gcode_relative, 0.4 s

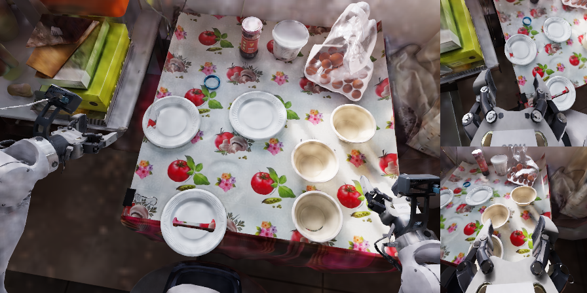R 438 -347 180, 91 22 -36, 20 -98 -9, 83. L 437 323 210, 73 -29 -62, -28 -95 12, 83. Camera 181 -11 845, 38 7 -92, 17 -99 0

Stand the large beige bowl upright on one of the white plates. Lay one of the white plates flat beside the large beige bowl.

T1 G91 G1 X-53.7 Y13.5 Z-46.8 A11.0 B18.2 C-4.4 S23.4
T2 G91 G1 X-54.8 Y-39.2 Z-47.0 A-15.6 B12.2 C-0.6 S23.6
